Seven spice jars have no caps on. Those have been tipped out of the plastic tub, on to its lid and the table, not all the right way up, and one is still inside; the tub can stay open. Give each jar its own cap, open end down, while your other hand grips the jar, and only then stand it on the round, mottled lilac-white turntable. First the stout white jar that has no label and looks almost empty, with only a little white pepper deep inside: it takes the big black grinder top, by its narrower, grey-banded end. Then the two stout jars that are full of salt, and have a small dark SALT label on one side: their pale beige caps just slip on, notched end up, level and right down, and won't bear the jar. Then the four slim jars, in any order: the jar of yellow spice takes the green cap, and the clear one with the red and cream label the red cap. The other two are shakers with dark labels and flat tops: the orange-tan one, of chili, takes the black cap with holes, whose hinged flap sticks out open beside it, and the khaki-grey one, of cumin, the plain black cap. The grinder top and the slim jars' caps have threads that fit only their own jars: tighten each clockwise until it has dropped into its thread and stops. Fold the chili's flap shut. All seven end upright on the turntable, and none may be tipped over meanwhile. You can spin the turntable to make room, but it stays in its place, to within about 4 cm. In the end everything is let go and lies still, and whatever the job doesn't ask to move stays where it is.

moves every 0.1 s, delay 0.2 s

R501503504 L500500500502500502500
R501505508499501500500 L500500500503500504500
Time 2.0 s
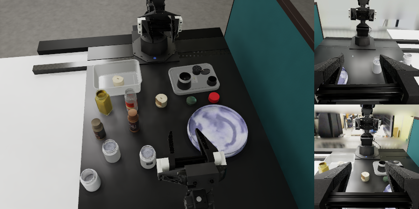C554 R515632327489492599599494511059 L505636408511495401401497489060

R502511516497502500500 L499498500507500508500
R502515523496502500500 L499494500509500511500
R503516530496502500500 L498493500512500513500
R504515534497502500500 L498493500514499515500
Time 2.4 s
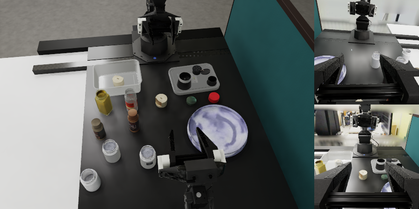C554 R516636330491495599599493509059 L504639409511503401401491488060

R505513536497502501500 L498492500514498516500
R504513536497502501500 L498493500515497515500
R504513536497502501500 L499494499515497514500
R504513536497502501500 L499494499516496513500
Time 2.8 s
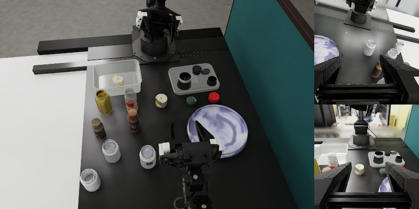C554 R518645341494503600600493507059 L502639410510523403405474484060

R505512536498502500500 L498494500515495514500
R505512536498502500500 L499494500515495513500
R505512536498502501500 L499494500515494512500
R504512536498502501500 L498493499516493513500
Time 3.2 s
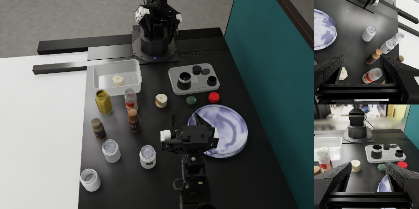C554 R520654353496510599600494505059 L500638412509544411412461472060

R504512536497501501500 L499493499516493512500
R504511536498501500500 L499494500516493511500
R504511537498501500500 L498494500515492511500
R504511537498501500500 L499493500515490511500
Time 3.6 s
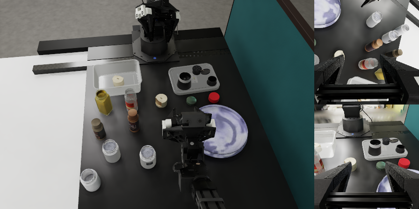C554 R522662365498517599600494503059 L498638413507563423422455456060

R505510537498502501500 L499493500515490509500
R505510537498502501500 L499493500514491508500
R504509537498501500500 L499493500511493506500
R504508537498501500500 L500493500508494505500
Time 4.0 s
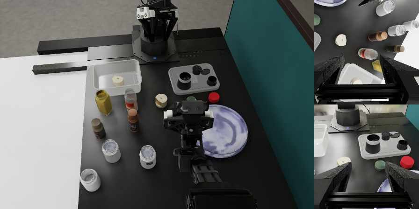C554 R523671377500524597600494501059 L497637414505579439435456438060

R504509537497501500500 L500493500504497502500
R505508537498501500500 L500492499
R504507537498501500500 L500493499
R504504536499501500500 L501492499
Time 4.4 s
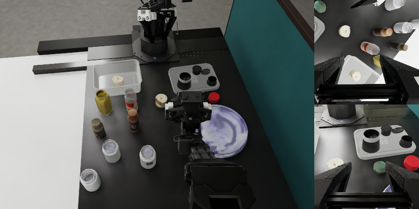C554 R525680388502531595600495500059 L496636414504585448441460430060

R502496526 L501493499
R502492522 L501492499
R501491522502500500500 L501495499
R500488518 L501497500
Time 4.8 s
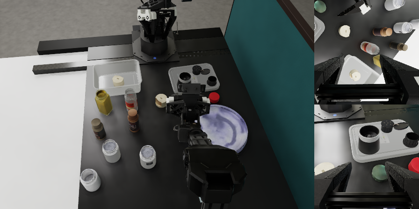C554 R527687398503536593600495499059 L496635414504585448441460430060

R499485513503500500500
R500484512504500500500
R500483512504500500500
R500483512504500500500
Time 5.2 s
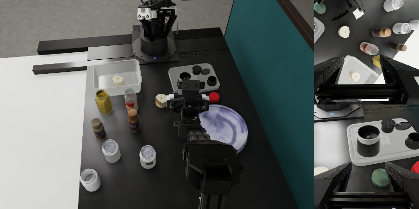C554 R527690402503538593600495499059 L496635414504585447441460430060

R499483512504499500500
R499483512504499500500
R500482512504500500500
R500481513504500501500
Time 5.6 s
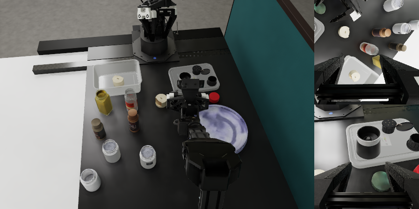C554 R527691405503538592600494500059 L496634414505585447441460430060

R499481513504500501500
R499481513505500501500
R499480511505500501500
R499480510505500501500
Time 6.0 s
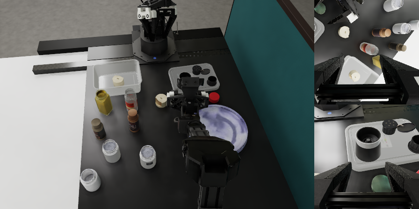C554 R528692407503539592600494500059 L496634414505585447441459430060

R499479508505500501500
R499478507505500501500
R499478506505500501500
R499477506505500500500
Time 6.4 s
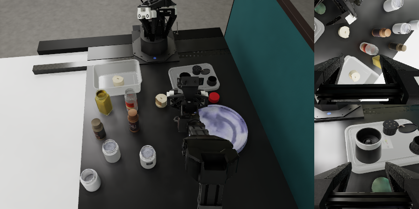C554 R527693409502538592600494500059 L496634414505585447441459430060

R500478506504500500500
R499477506505500501500
R499480504504500500500
R499483503503500500500
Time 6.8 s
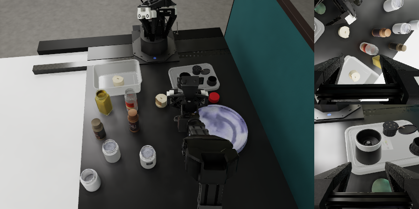C554 R527693409502538593600495500059 L496634414505585447441459430060

R499486502
R499492501
R500496500
hold
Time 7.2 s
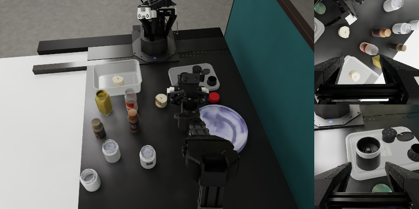C554 R528689410502535594600495499059 L496634414505585447441459430060

hold
hold
hold
hold
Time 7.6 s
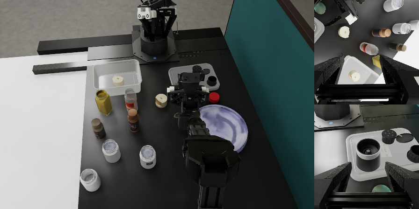C554 R528688410502535594600495499059 L496634414505585447441459430060

R500500505
R500500509
R501505516
R501512521
R501518524
R500519525
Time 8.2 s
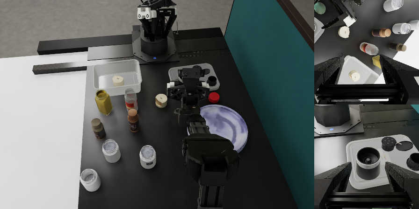C554 R528685414502533594600495499059 L496634414505585447441459430060

R500520521
R500518517
R500516510
R500514505
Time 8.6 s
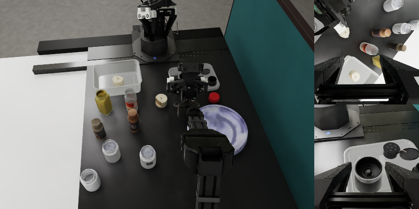C554 R528688423502533594600495499059 L496634414505585447441459430060

R500512502
R500511500
R500512499
R500511499
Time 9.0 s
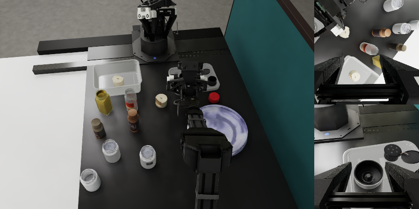C554 R528688425502533594600495499059 L496634414505585447441459430060

R500511499
R500508500
R500505500
R500504500
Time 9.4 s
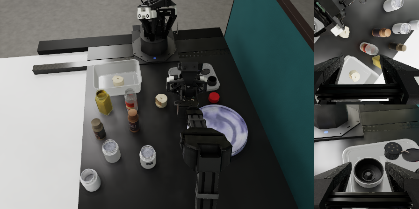C554 R528690425502534594600495500059 L496634414505585447441459430060

R500501500500500500460
R500501500500500500460
R500499500501500500460
R500500500500500500460
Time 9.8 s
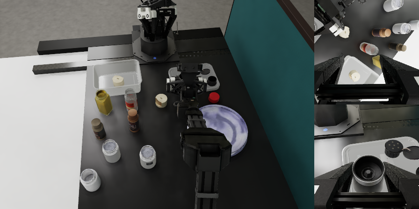C554 R528691425502535594600495500049 L496634414505585447441459430060

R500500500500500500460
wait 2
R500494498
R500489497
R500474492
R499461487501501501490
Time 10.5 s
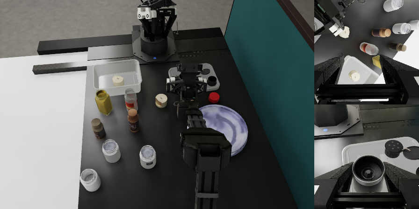C554 R528691425502535594600495500049 L496634414505585447441459430060

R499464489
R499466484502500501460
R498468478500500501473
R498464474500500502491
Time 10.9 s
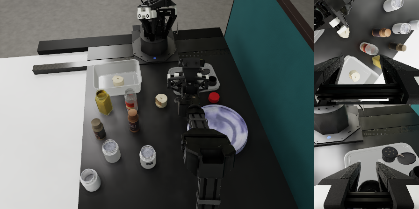C554 R528682422503534594600496499018 L496634414505585447441459430060

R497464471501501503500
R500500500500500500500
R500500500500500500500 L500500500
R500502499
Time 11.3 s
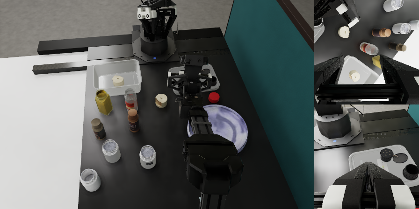C554 R528673415503534594600498498000 L496634414505585447441459430060

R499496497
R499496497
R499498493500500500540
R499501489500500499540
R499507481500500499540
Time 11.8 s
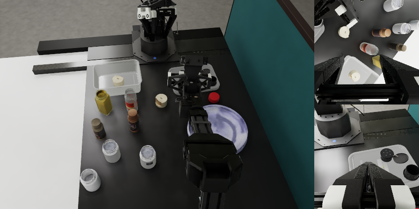C554 R528674416503534594600498498005 L496634414505585447441459430060

R500513476500499499529
R500508481500499499515
R500506484500500499506
R501506484
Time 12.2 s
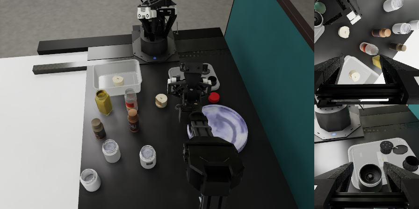C554 R528678410503535594600497498055 L496634414505585447441459430060

R501506485
R500504488
R500503490500499499500
R500503490
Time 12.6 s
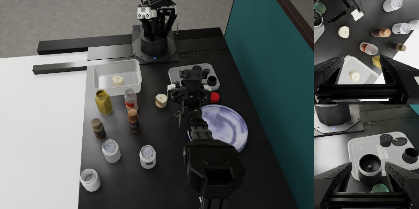C554 R528681406503535594600497498058 L496634414505585447441459430060

R500502490
R501502490
R501504490
R501504490500500499500
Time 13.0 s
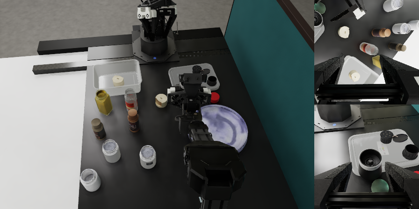C554 R528682404502535594600496499058 L496634414505585447441459430060

R501504490
R501504490
R501502491
R501501493
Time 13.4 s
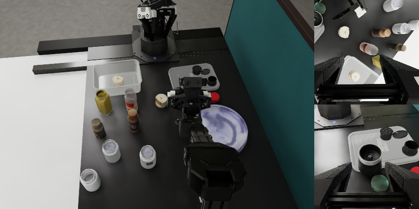C554 R528684402502535594600495499058 L496634414505585447441459430060

R501501494
R501500495
R501499496
R501500496
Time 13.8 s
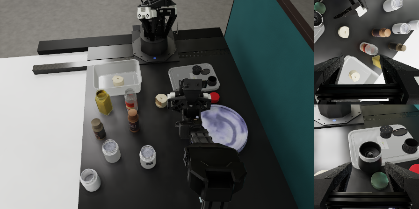C554 R528685400502535594600495499058 L496634414505585447441459430060

R501500496
R501499498
hold
hold
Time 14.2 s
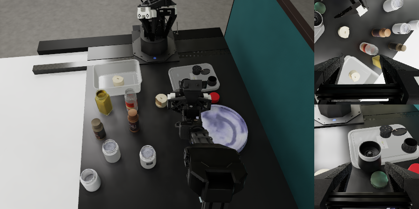C554 R528685400503535594600495499058 L496634414505585447441459430060

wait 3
R501502504
R501504507500501500500
R503508516
R503514524
R501517529
R502517530
